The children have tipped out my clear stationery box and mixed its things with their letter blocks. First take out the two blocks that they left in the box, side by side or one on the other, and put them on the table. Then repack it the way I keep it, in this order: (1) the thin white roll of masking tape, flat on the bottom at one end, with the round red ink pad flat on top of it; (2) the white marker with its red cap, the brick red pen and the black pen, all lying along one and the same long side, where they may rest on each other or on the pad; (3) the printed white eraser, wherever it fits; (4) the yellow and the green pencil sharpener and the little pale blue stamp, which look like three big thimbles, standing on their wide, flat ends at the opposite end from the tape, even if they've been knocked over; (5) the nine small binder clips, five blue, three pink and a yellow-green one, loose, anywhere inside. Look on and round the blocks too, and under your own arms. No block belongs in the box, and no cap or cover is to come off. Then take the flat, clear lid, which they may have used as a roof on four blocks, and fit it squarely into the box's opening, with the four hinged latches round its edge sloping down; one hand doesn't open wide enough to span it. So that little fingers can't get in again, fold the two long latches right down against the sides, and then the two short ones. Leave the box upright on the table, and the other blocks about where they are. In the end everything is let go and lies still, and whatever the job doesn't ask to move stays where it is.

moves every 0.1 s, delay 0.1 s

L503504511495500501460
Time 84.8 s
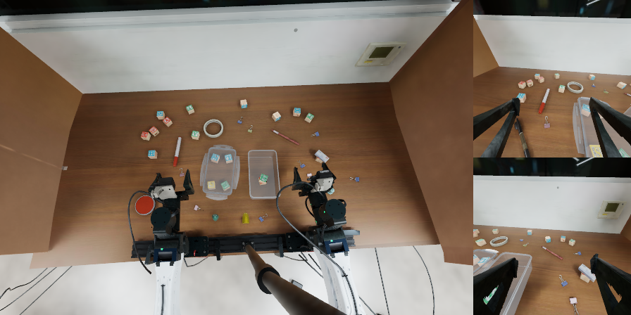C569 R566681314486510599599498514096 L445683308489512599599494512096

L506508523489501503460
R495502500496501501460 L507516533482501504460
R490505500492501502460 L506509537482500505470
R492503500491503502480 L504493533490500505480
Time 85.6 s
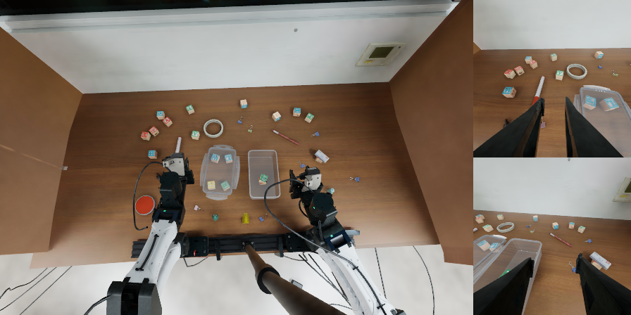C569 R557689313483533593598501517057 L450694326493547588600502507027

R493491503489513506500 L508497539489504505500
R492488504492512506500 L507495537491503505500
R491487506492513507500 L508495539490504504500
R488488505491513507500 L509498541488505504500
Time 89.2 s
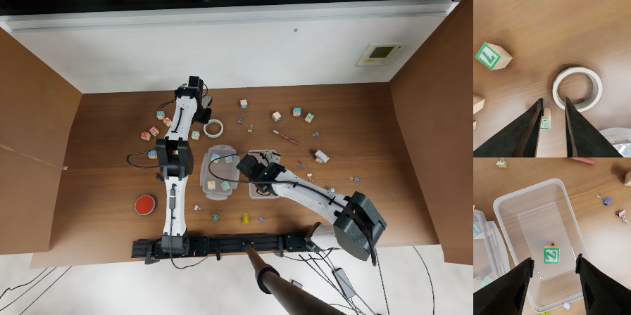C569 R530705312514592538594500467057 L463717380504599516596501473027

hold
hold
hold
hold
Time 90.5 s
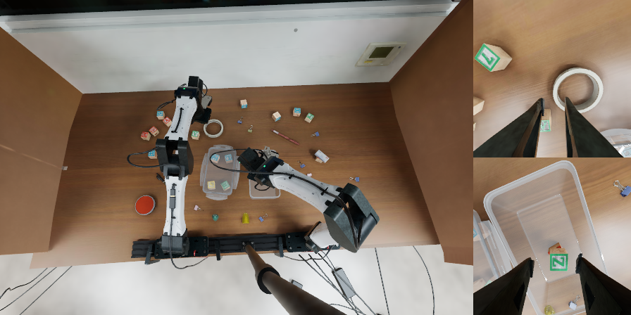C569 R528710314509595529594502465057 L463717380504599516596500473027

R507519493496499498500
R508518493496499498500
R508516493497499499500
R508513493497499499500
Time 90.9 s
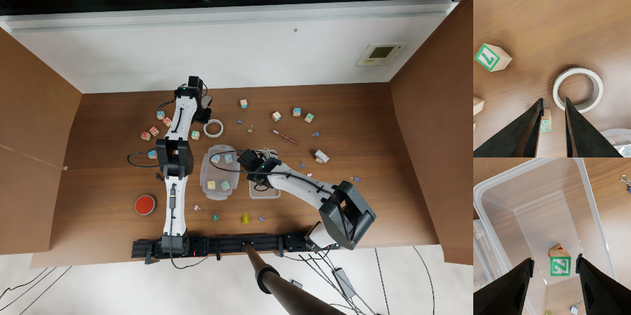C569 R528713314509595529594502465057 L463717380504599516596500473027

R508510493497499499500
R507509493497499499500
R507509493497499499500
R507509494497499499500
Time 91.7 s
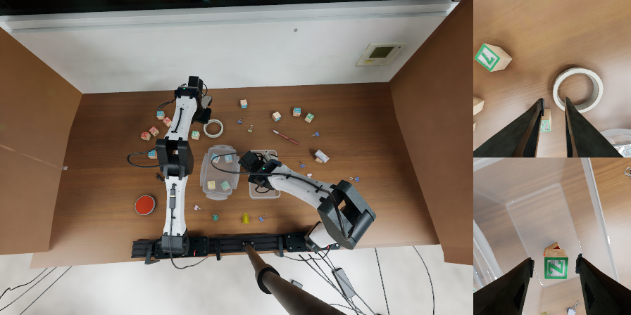C569 R529716313509596526594500466057 L463717380504599516596500473027

hold
hold
hold
R500500500500500500463
R500500500500500500463
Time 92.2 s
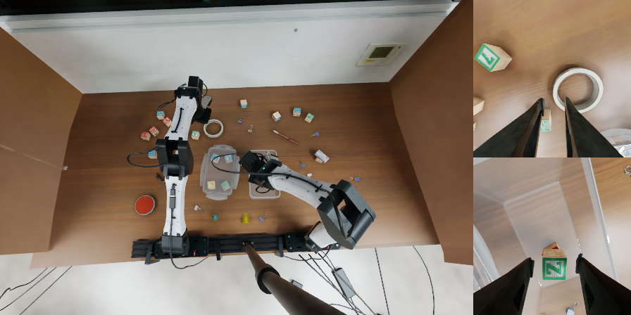C569 R530716312509596526594500466047 L463717380504599516596500473027

R500500500500500500482
R500500500500500500492
R500500500500500500492
R500500500500500500492
R498482502501500501490
R496464505502500502490
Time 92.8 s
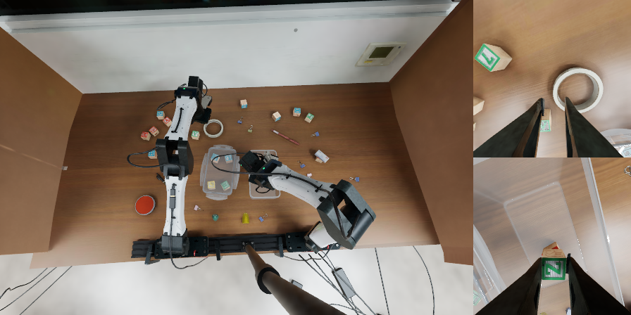C569 R530716312509596525594500466028 L463717380504599516596500473027

R493443510503500503490
R488425519507501506490
R489436533508501507490
R492455542508501506490
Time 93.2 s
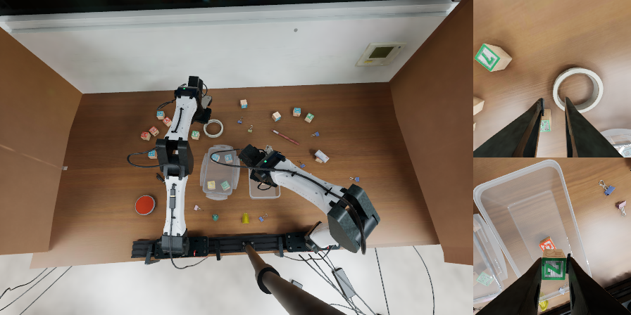C569 R531703313513597522594496466028 L463717380504599516596500473027

R496471543505501504490
R498483543
R497489545502500501490
R497490546
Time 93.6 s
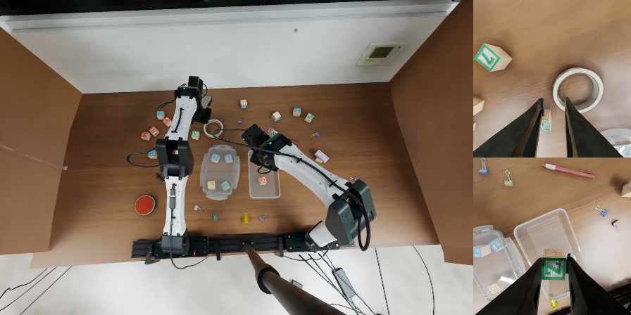C569 R531695328510596526592500462028 L463717380504599516596500473027

R497490546502500501490
R498490547
R498490547503500502490
R498490547502501502490
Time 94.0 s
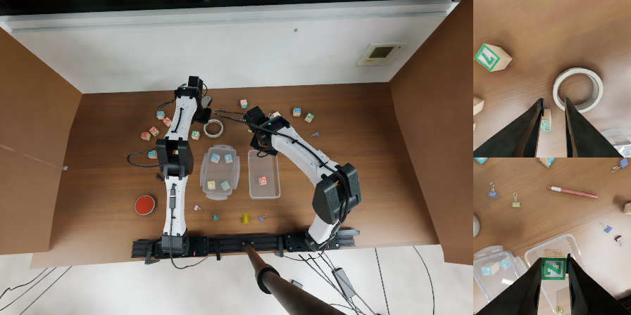C569 R531695343511596525592500460028 L463717380504599516596500473027

R497490546
R497491547503501502490
R497501543503500501490
R497510539
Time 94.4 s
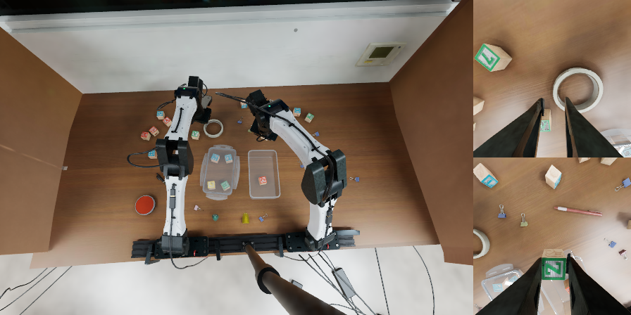C569 R531695356511596525591500458028 L463717380504599516596500473027

R497515533502500501490
R498523522501500501490
R498527512
R498530504501499501490
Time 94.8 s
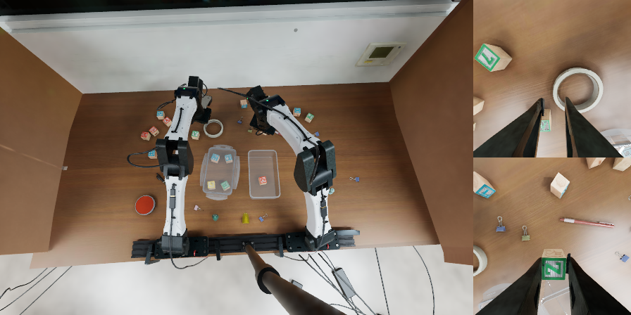C569 R531704366511596527590502457028 L463717380504599516596500473027

R500531496498499499490
R500528496
R499525498
R499522499
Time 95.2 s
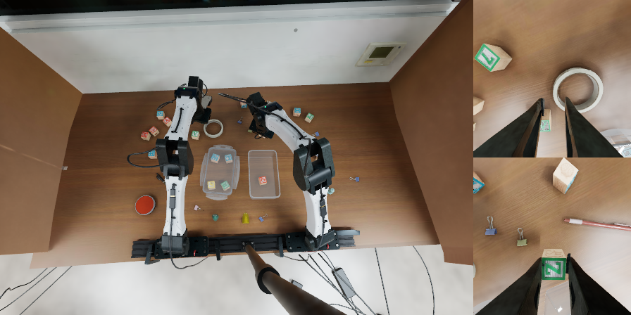C569 R531714365511596526590501457028 L463717380504599516596500473027

R499520499
R499516499
R499514499
R499512499
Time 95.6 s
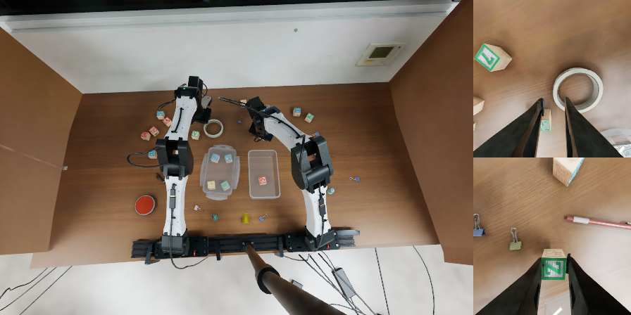C569 R531719365511596526591501457028 L463717380504599516596500473027

R499511499
R499511499
R499512499
R499509500
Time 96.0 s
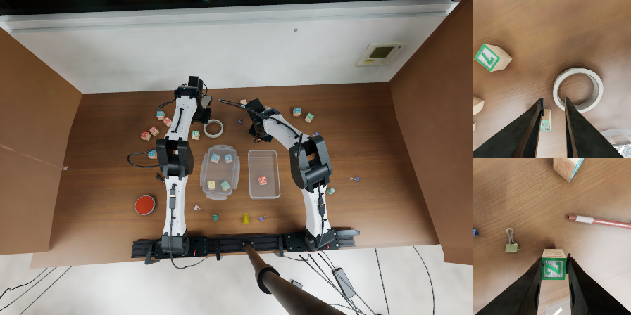C569 R531722365511596526591501458028 L463717380504599516596500473027

R499506499
R499503500
R499502500
R499502500
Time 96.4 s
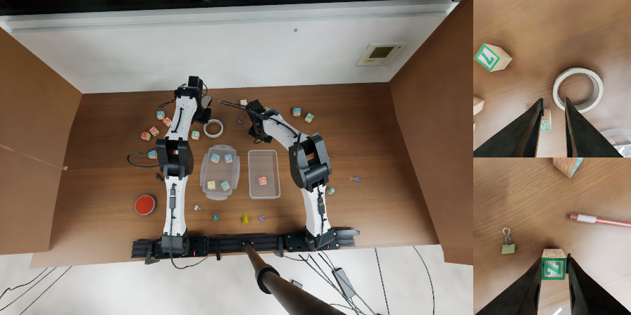C569 R532723365511596525591501458028 L463717380504599516596500473027

R499502500
R499502500
R499502500
hold
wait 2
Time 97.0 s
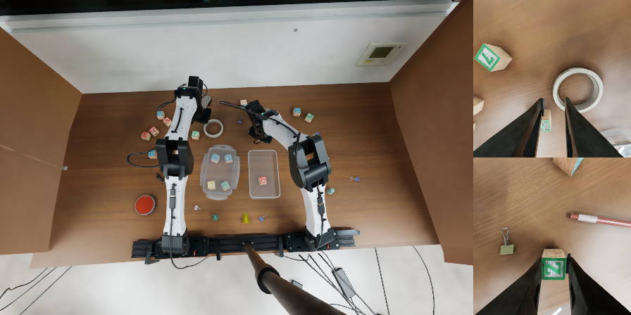C569 R532724365511596525591500458028 L463717380504599516596500473027

hold
R500499500500500500514
R500499500500500500514
R500496500500500500510
R500492500
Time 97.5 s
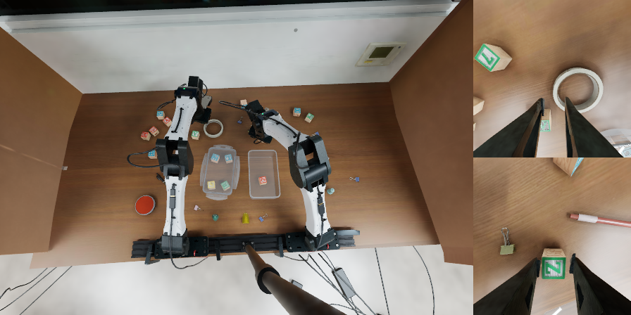C569 R532724365511596525591500458041 L463717380504599516596500473027

R500486500501500501500
R499479502503500502500
R499468503505500502500
R498457503506500503500
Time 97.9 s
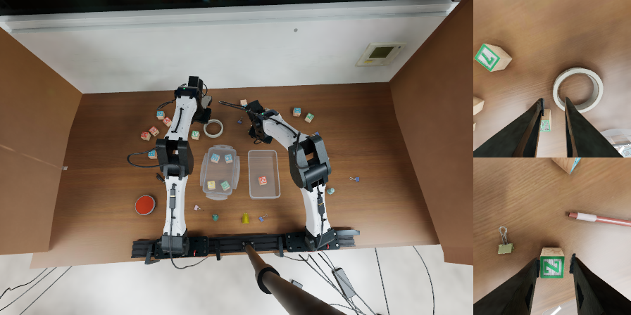C569 R532724364512596524591499458041 L463717380504599516596500473027

R497439506508500504500
R495425511510500505500
R492425497506495504509
R491430480502489502509
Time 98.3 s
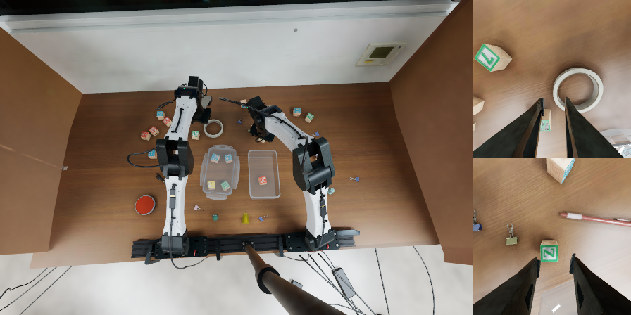C569 R533712362512596523591499458045 L463717380504599516596500473027

R492448467499484502500
R488464463498481502500
R491478464497483502500
R493486461495483501500
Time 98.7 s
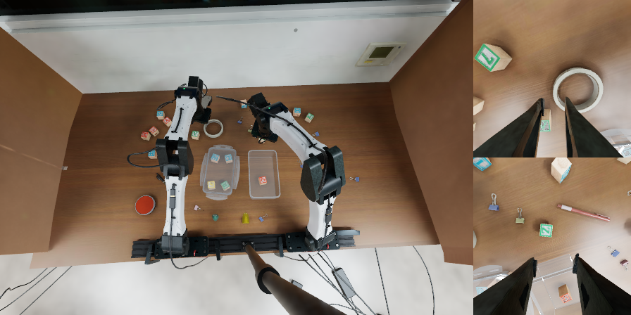C569 R532702353509597521595497470049 L463717380504599516596500473027

R494488458494482501500
R494485462495484502500
R492483461496483503500
R493485459496482503500
